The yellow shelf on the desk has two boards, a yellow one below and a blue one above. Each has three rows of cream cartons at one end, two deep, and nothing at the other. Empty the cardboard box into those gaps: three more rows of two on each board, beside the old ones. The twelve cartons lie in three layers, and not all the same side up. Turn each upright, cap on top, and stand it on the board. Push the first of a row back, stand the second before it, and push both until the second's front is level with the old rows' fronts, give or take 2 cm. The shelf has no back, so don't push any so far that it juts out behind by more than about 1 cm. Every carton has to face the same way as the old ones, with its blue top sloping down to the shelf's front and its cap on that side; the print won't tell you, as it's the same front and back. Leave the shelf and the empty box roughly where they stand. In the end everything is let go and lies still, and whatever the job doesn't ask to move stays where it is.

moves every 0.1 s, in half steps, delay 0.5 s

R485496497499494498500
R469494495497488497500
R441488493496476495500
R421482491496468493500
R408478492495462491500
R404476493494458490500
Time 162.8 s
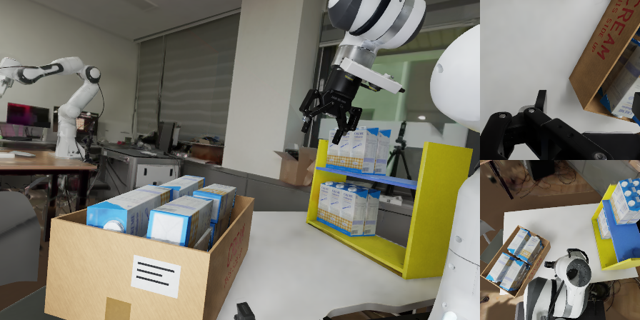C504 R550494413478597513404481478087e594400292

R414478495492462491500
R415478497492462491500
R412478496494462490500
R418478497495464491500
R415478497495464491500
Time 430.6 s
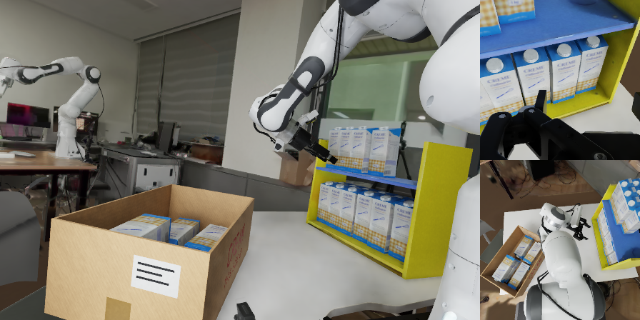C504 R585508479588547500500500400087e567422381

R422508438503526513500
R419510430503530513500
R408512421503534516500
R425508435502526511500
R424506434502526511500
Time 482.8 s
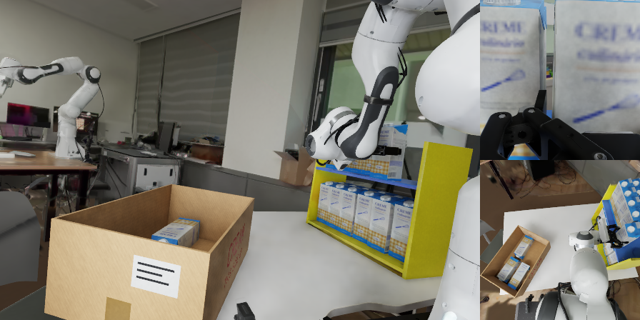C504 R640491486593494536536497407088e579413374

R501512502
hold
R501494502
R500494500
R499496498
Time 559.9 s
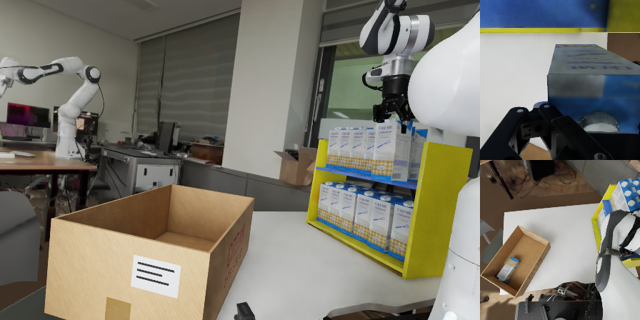C504 R621480457507600496534494406067e587397344

R493488501
R493498501
R494506500
R496510498
R499508498
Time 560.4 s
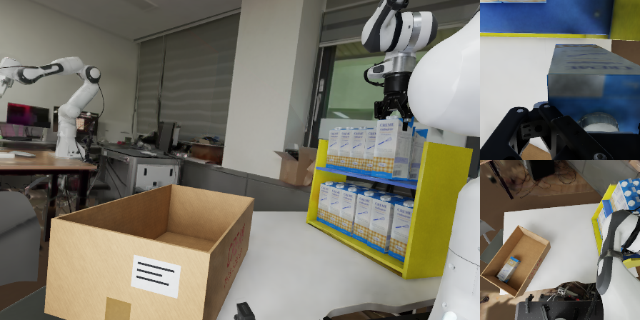C504 R623477458508600501536498407067e587397343

R500508500
R500504500
hold
hold
hold
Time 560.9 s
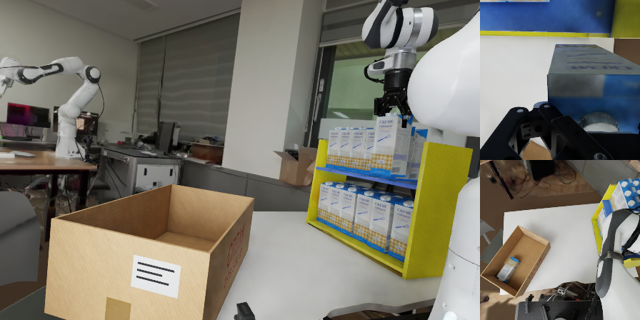C504 R622475459507600502537499407067e587396342

R522504513
R541506523
R567508535
R585508546
R573504545
R569504546
R562502544
R544498536
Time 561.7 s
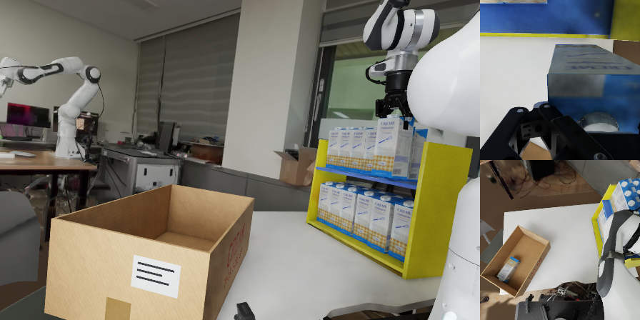C504 R624476459507600502536499407067e587397343

R540502531
R536506527
R530506522
R523512517
R515516514
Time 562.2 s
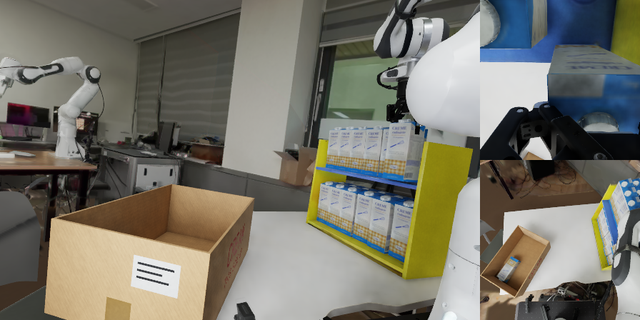C504 R636478464507600502536500407067e591399350

R509518511
R508520509
R507524508
R507528505
R504530502497498500520
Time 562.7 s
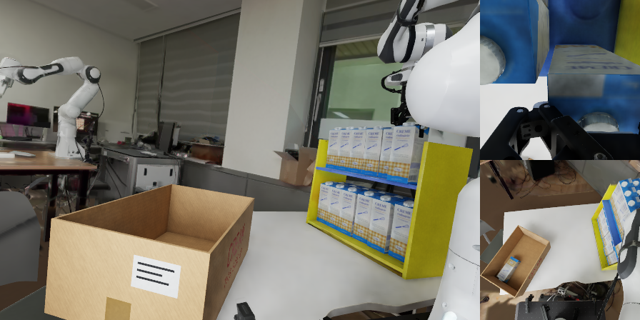C504 R641480467507600502536500407067e593401354

R503532497497498500520
R503532497497498500520
R502532496497498500515
R501534492496498501505
R501534489493498501500
R500536487493500501500
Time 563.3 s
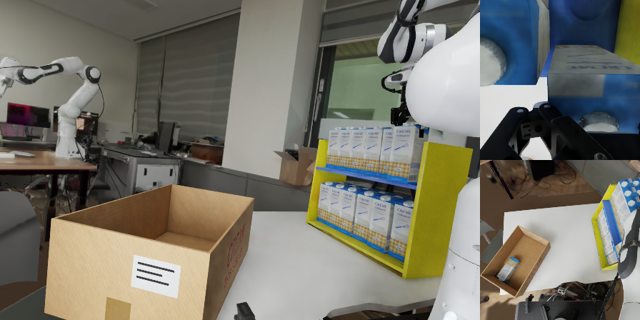C504 R642480467507600502536500407070e593401354

R500536487493500501500
R498534489493500501500
R498526494
R499516498
R500508500
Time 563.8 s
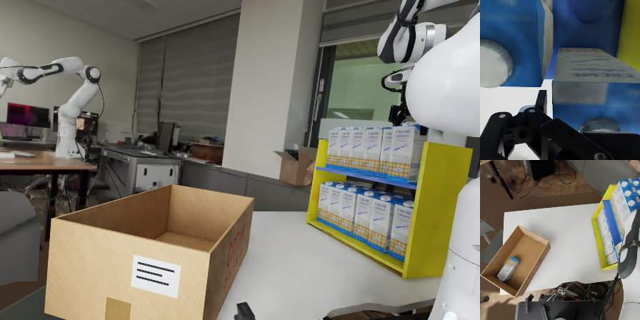C504 R642479468508600504537501407087e593401354

R502506499
R503504497
R503504497
R502502499
hold
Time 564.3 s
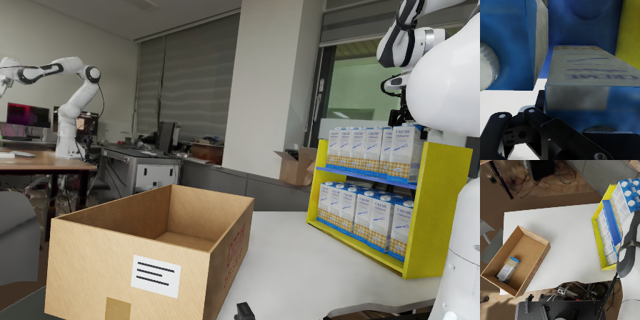C504 R642483466507600502537499407087e593402355

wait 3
R482498492502500496500
R463494487503500492500
R435490477505500488500
R409484468508500485500
R405484466509500487500
R409480465516502476500
R415480463519502467500
R441492469520502456500
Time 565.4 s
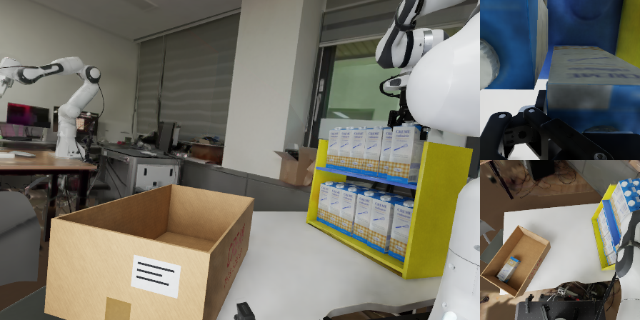C504 R641483466509600501537498407087e592401354

R462502475523500451500
R483512483524498448500
R494516490524498448500
R496518493524498448500
R495514497525496449500
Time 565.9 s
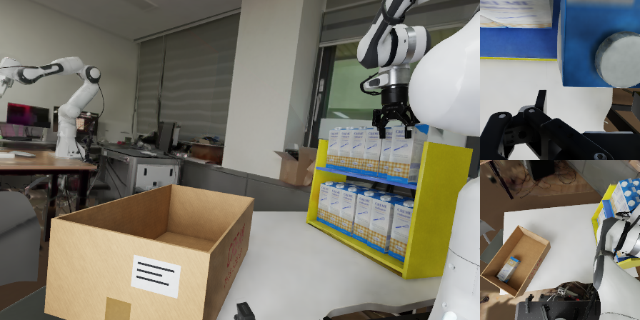C504 R627484463523597505537496407087e587397345

R494512500525496449460
R494512502525496449460
R494514505525494449460
R495516507524496448460
R497516508524496448469
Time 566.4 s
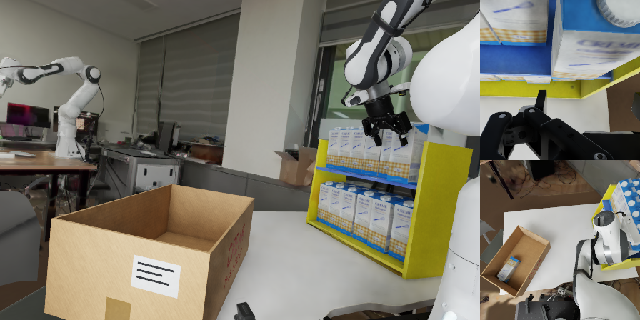C504 R626490461555583514537491407087e584396340

R496514511524496448479
R496510514523496451490
R497508515522496452500
R496504517521494460500
R493502517519494467500
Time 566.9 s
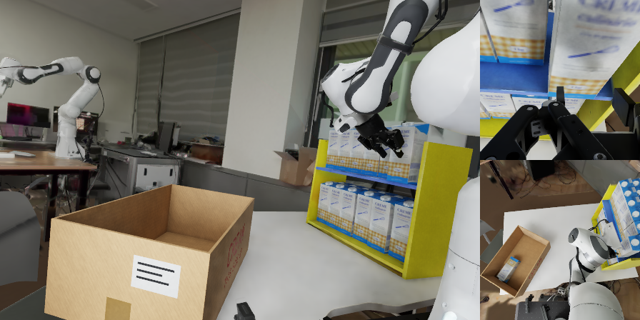C504 R627497460578558524537488408049e582397343

R493502517516496478500
R493500517514498485500
R496500517513498491500
R496500520513498494500
R502498524512498495500
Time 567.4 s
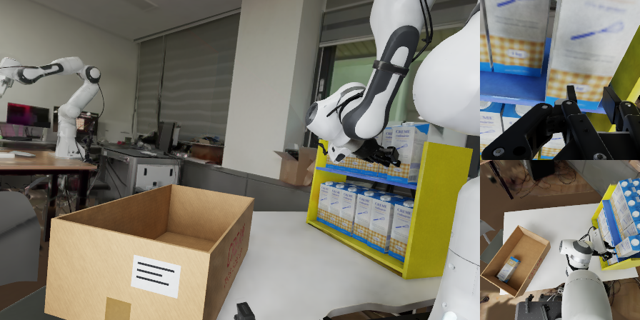C504 R628503460590530531536485408034e580400353

R508496528510498496500
R515490532511498498500
R523486536511498498500
R529484536510500499500
R533484538508500501500
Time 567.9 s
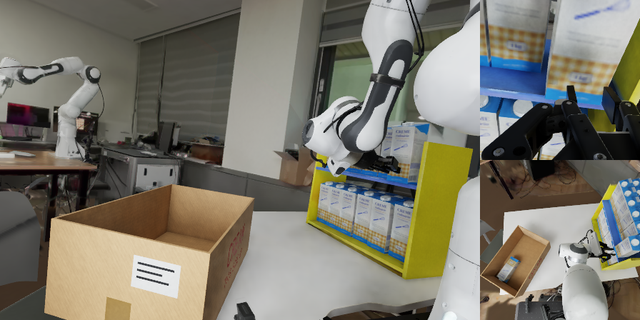C504 R629508460592523532536484408034e579403359

R535484541510498502500
R539486543510496502500
R551486546508496503500
R566488552508498503500
R571488552508500503500
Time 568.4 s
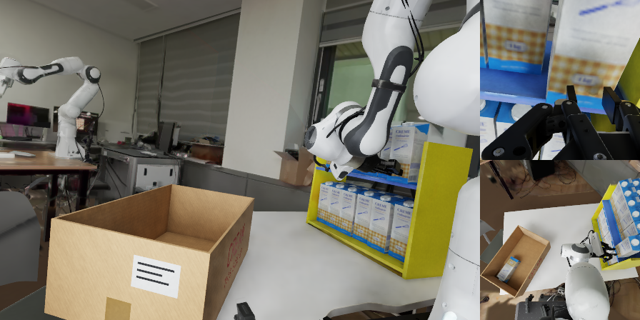C504 R633509462592521532536484408034e580405362

R569490549507500502500
R559490547507498502500
R542490540505498503500
R536490535505498503500
R532490533505498503500
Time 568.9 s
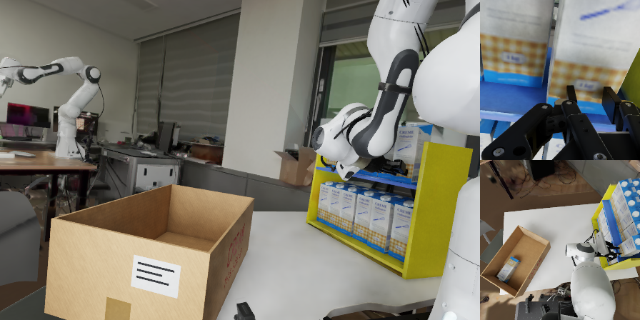C504 R640508465592521533536485408034e582406364

R532488533505498503500
R533488535
R534488534
R534488534
R533488532
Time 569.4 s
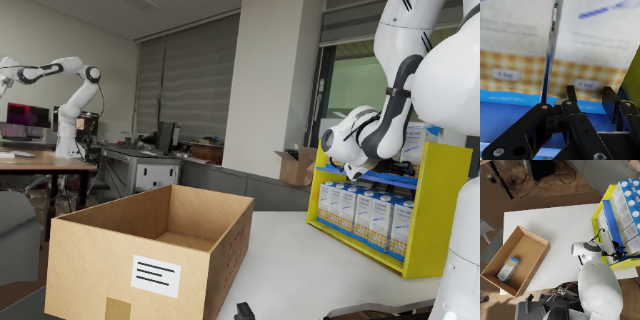C504 R647508469592520532536485408034e584407366

R526488530
R521488527
R518488527
R517488525
R515488524
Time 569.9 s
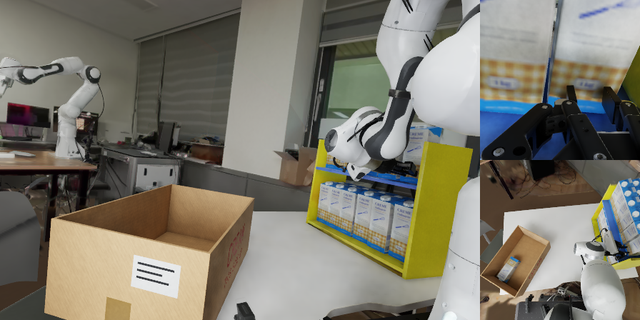C504 R650508470592521532536486408034e585408367

R514488525
R514488525
R512488524
R510490521
R506490516
R502494511
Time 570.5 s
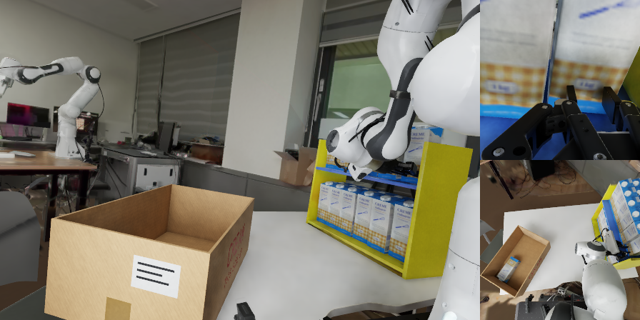C504 R652508471592521532535486407034e585408368

R498494507
R497496505
R495496504
R495496504
R477492498
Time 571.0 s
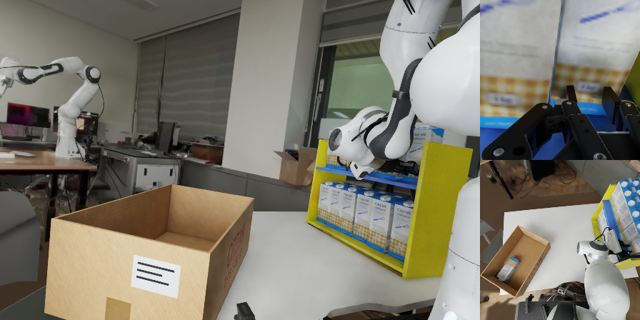C504 R654508473592521533536488408034e586409368

R460488490
R435482477
R416476461
R421474452
R411470440
R406468434
R402468423499508498500
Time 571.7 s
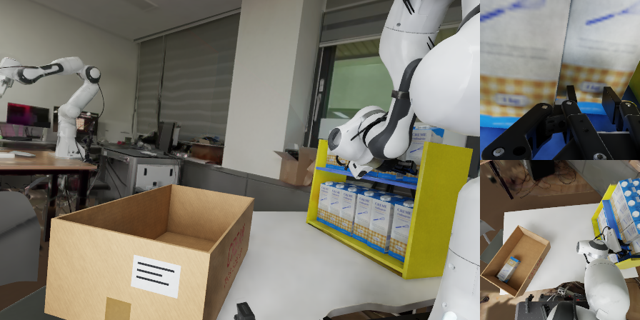C504 R652507475591521535538488408034e586409368

R427472428499508498500
R427480425497514503500
R426486421497520505500
R415490417495524507500
R433490429495520504500
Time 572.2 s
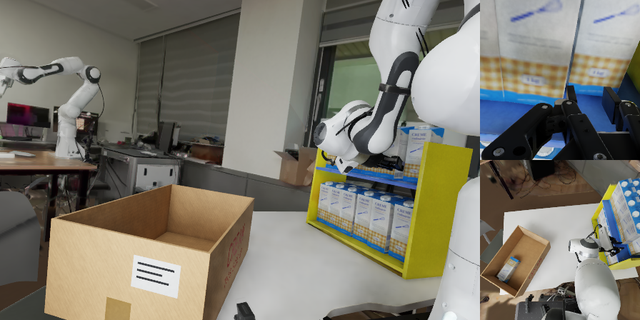C504 R638505473591522536539489409034e583406365

R430494428495524507540
R429500427496530511540
R423502426496534514540
R413504427495536515540
R409508428495536515532
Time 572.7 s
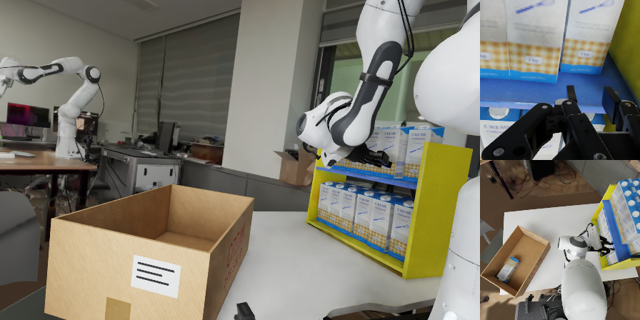C504 R624504466592526530533490406034e578404361

R410512430495536515522
R410516430495538515513
R409518431495538515500
R410518433496538514500
R409520431498540513500
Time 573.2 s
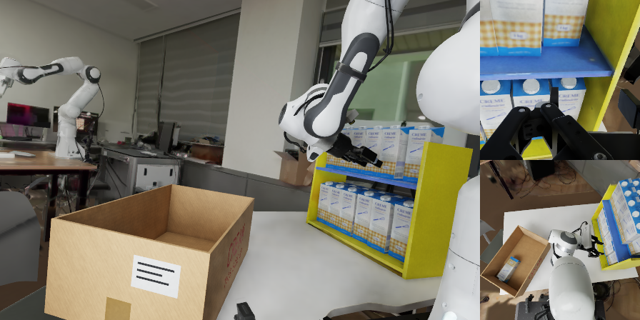C504 R611505458592535515519491402069e574404360

R406520428500540513500
R406520428500540513500
R403518428500540513500
R402516426500540513500
R405516426502540511500
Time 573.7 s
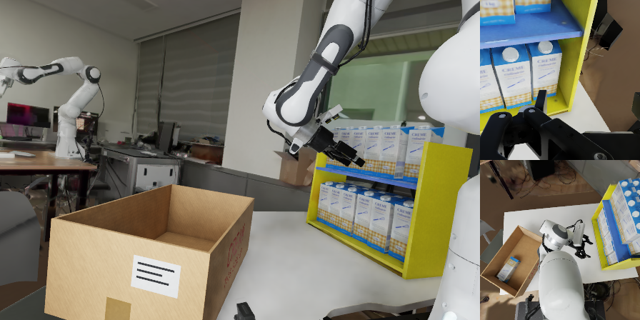C504 R595507450588547497502491400087e571406362

R403516425502540511500
R402514423502540511500
R403514425501540510500
R402512423502540509500
R401512422502540509500
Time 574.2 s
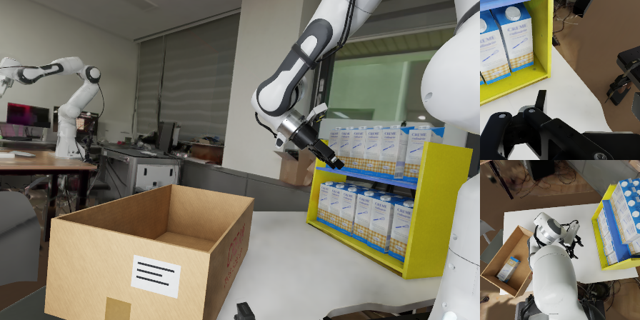C504 R579511443579558481482492402087e568408364

R404512422502538509500
R404512422502538509500
R402512421504538507500
R404512422505538509500
R401514425508536509500
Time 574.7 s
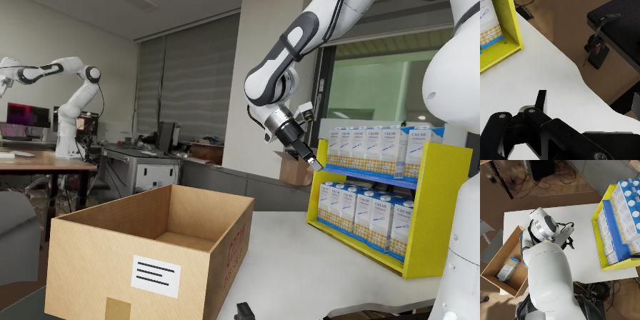C504 R563515436566568469463494407087e566409365

R401516425508536509500
R405514424508536509500
R407512420509536508500
R408512415509536508500
R414510410511536506500
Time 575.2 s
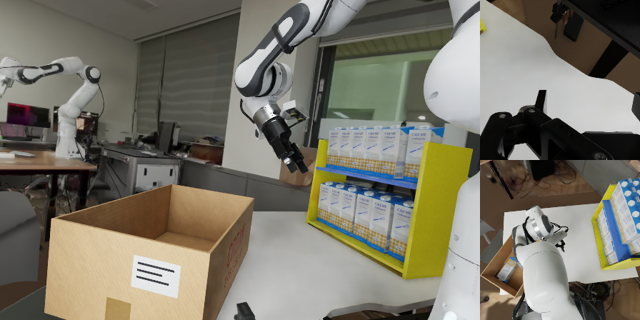C504 R546518428552576460446494416087e565409365

R415510407511536506500
R418508405512536505500
R422508406511536504500
R423508405511536504500
R423510405513536502500
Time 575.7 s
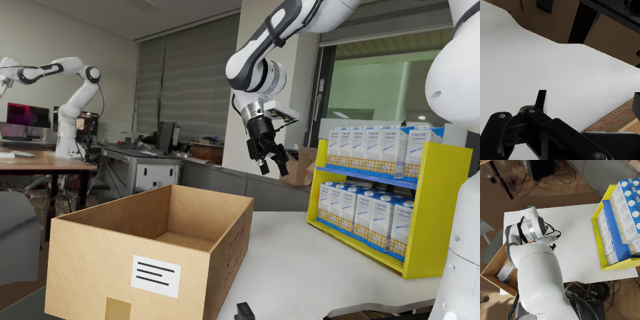C504 R528522423536583458431494428087e563408364

R426512405513536502500
R425512404513536502500
R425512404513538502500
R430512407511536501500
R432512406513536500500
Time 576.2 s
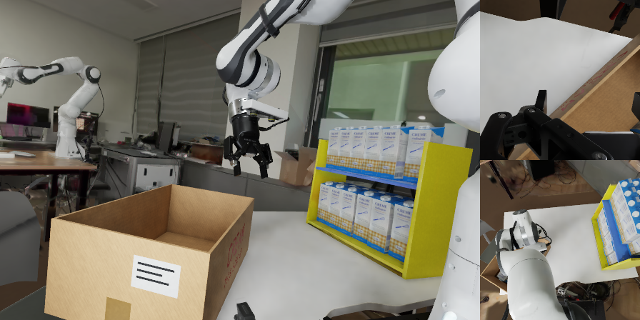C504 R511524415522589461418494443087e562406359

R432514406513538500500
R434514406511538498500
R436516407511538498500
R437516409513538497500
R440518409512536495500
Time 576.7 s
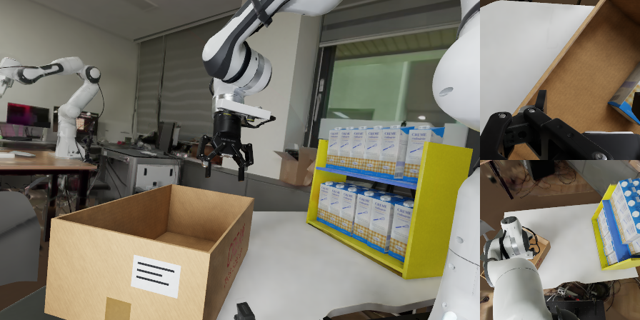C504 R494527408509594468409495459087e560404354

R441520411512536495500
R441524413513536494500
R445528418515534493500
R448542421513534491500
R447556424511534491500
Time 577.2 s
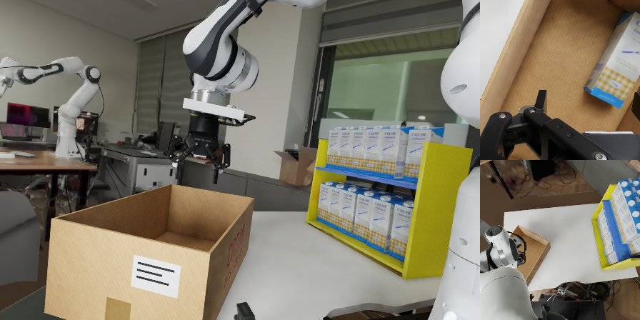C504 R477529400500598478403496478087e557403350

R448566428511534491500
R470558441506524489500
R475568450505522490500
R479578457505520490500
R476592457506522489500
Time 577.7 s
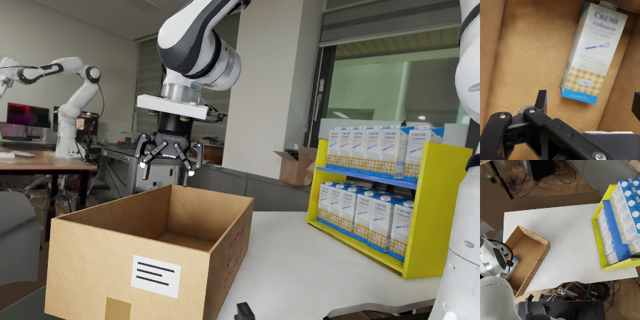C504 R461531391496599490400495497087e553404348

R486578459502518490500
R492586460501514489500
R500592466499512490500
R504596470502510490500
R506584471501510492500
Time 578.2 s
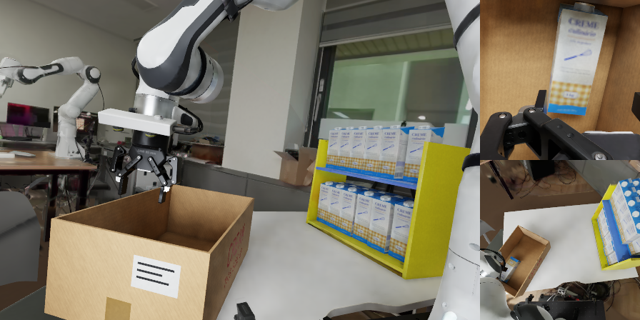C504 R452540385495600498401496510087e545408349

R512578471501508492500
R513568473499506490500
R517560474499506490500
R517554474498506491500
R517548474499504493500
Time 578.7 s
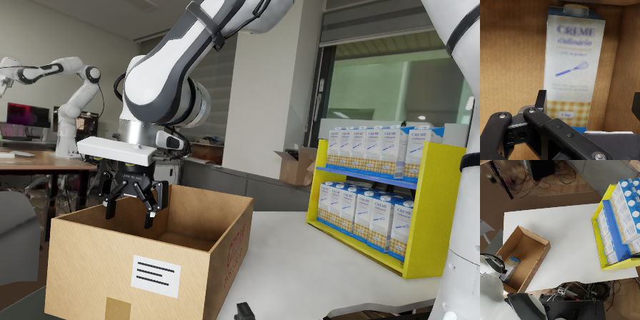C504 R448554383496600500401496515087e537415352

R520542475501504492500
R520538475501504492500
R520536472501504492500
R519534473499506490500
R520534472499506490500
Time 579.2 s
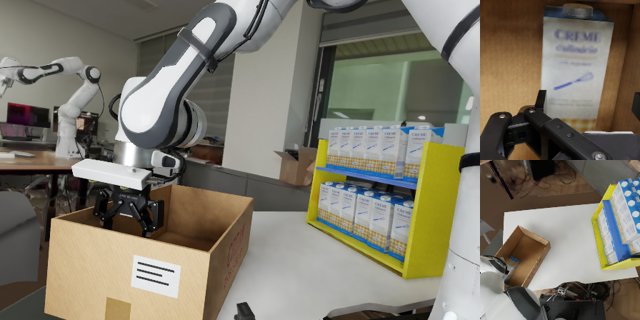C504 R447564382496600500401497516087e532420355

R520528475499504490500
R520522475501504492500
R520518475501504492500
R520516475501504492500
R522516473501504492500
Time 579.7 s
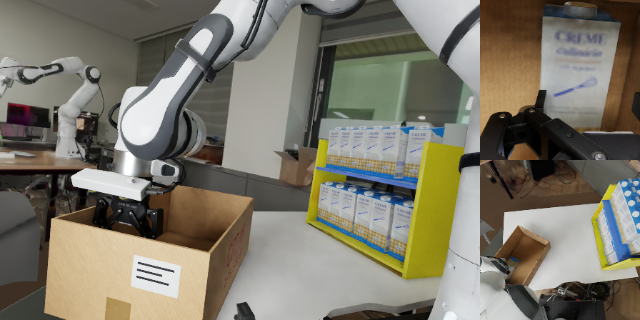C504 R447568382496600500401496516087e530423356

R522516473501504492500
R522514476499504493500
R521508482499504493500
R518502490
R513498497
